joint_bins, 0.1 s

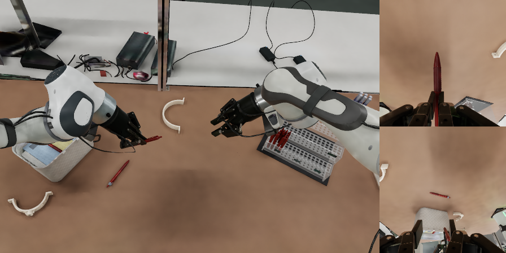R joints 3 5 18 -117 50 124 87, 522 -175 324, -5 67 -74, -99 3 10, 44. L joints -15 15 -24 -112 -36 141 -96, 504 61 266, -1 -57 -82, 100 -6 3, 8. Camera -10 -6 1097, 57 -9 -82, -3 -100 9

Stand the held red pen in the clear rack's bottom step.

130 128 130 128 136 130 122 128 127 130 126 129 125 130 126 0
